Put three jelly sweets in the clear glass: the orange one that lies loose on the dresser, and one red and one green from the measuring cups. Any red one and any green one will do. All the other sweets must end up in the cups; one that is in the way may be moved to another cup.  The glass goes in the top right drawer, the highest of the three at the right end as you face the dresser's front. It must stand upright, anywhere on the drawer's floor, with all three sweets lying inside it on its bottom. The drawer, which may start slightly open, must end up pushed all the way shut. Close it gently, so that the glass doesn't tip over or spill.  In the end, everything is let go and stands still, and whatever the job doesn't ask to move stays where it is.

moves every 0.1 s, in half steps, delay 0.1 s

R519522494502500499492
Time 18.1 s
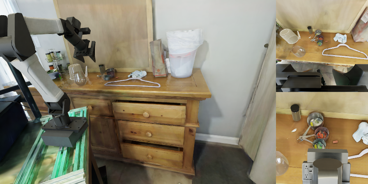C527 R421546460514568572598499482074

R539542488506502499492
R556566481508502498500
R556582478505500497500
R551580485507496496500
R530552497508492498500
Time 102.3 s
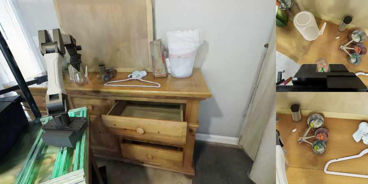C527 R379572502488586550598502520006

R482456508516494505500
R486456508516494505500
R486456508515496503500
R488456507514496504500
R486454508516496505500
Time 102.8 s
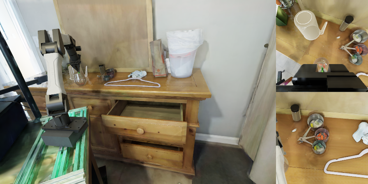C527 R378573502488586550598502520006

R488454507514496504500
R491458505514496504500
R494472506508496502500
R497488504
R500504500
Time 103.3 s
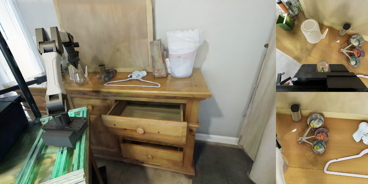C527 R376566503485581556597502523006

R502510499
R502510499
R502510499
R502508499
R502508499
R502508499
R502508499
R502508499
R502508499
R502508499
R502510499
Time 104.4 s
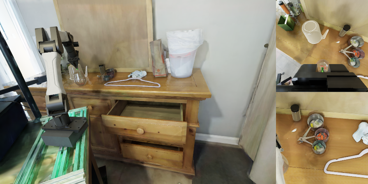C527 R376565503485581557597502523006

R503512496
R503510496
R503504496
hold
hold
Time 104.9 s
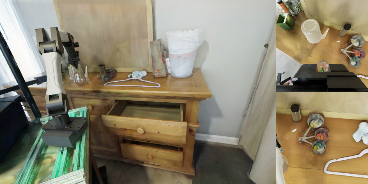C527 R376566503485582555597502523005

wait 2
R500508500
R500514500
R500518500
R500522500
R498524501500502500500
R498520505
R499518510503502501500
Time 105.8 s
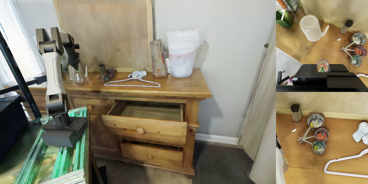C527 R377570501486584552597502523005

R498518513
R498518513
R498524513
R497528511
R498524513503502501500
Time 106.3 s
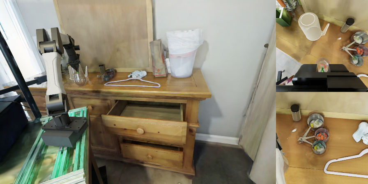C527 R377572501486584552597502523005

R496524514
R497522515
R497520515
R496524514
R496526514
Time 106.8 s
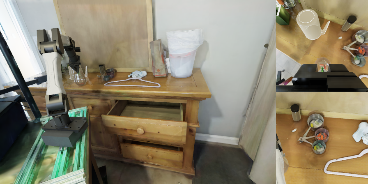C527 R377575501486585551597502523005

R496526514
R495524516
R495524516
R495524516
R496524514
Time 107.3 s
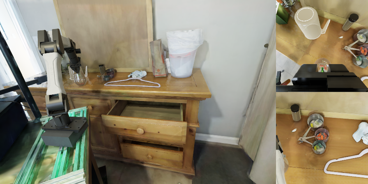C527 R377578502486585551597502523005

R494524515
R494522515
R494522515
R495522512
R495520512
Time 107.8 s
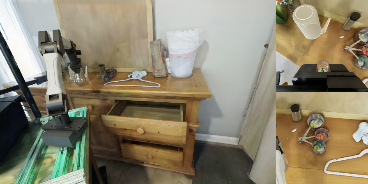C527 R376580502486585551597502523005

R495516512
R495512512
R496510509
R496508509
R496508509
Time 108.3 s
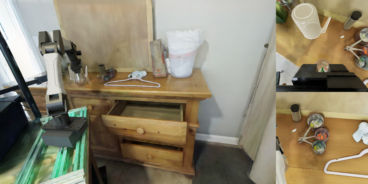C527 R376581503486585552597502523005

R496506509
R497504506
R497504504
R498504501
hold
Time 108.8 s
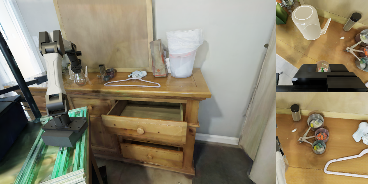C527 R376582504486583553597502523005

hold
R501502497499500498514
R502500499499500498506
hold
R503502496
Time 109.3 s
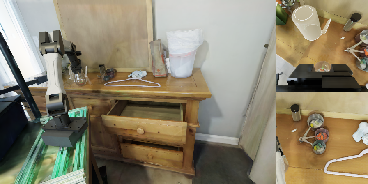C527 R376582504486583554597502523011

R502476495503500501500
R502450495508500502500
R502422495514500504500
R502396492521500504500
R502370492525500504500
R502354492529500507500
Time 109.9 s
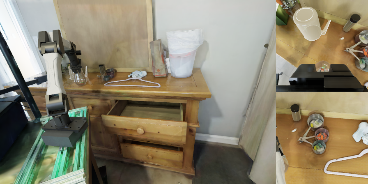C527 R376578504485581556597502523011

R506358494530500504515
R510370494530500501515
R520412496520500487508
R530448497511502471500
R536482498504502461500
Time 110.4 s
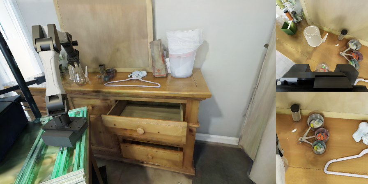C527 R377563504487575565597498522027

R537494497501502461500
R537504500498500464500
R534506499497500470500
R529506498497500479500
R522500499499500487500
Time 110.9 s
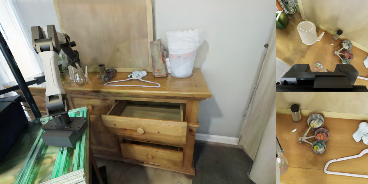C527 R381567504500576565596482521027

R520498498501498490500
R517504497501498493500
R518510499501498493500
R518506504503498494500
R517496509506498494500
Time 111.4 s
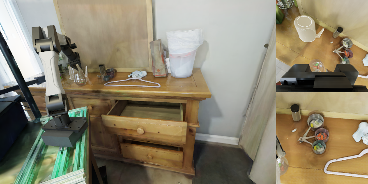C527 R382570503501578563596480522027

R515490510507498496500
R512486509507498496500
R512486509507498496500
R513486507506498494500
R513484507506498494500
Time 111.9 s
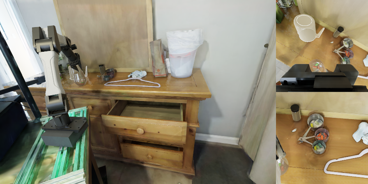C527 R382570503501578563595480523027

R512484505505500497500
R509486504
R508486502
R507486501
R507488501
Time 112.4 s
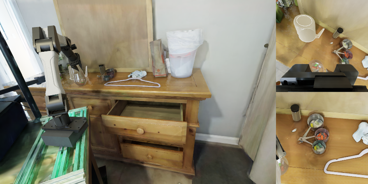C527 R382570504502577564595478523027

R504488500
R502488499
R499488498
R499488498
R499490498
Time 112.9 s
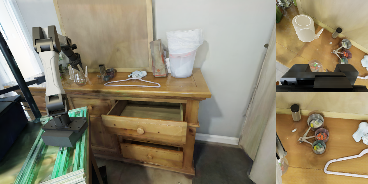C527 R383569504503576565595478523027

R497496499
hold
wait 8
R503516501
R505528502
R508536502
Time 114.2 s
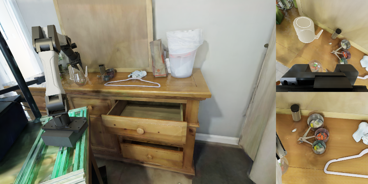C527 R383570504502576565595478522027

R509536504
R508522510
R507518512
R507520512
R507524508
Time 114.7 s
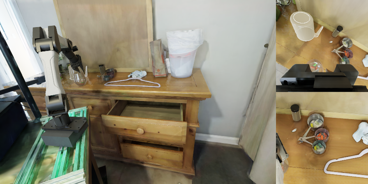C527 R384574504503576565595478522027

R507528505
R508528507
R507528508
R505524509
R504520507
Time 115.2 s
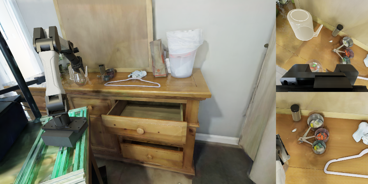C527 R385577504503576565595478521027

R501518506
R502520503
R502520503
R503520501
R503518501
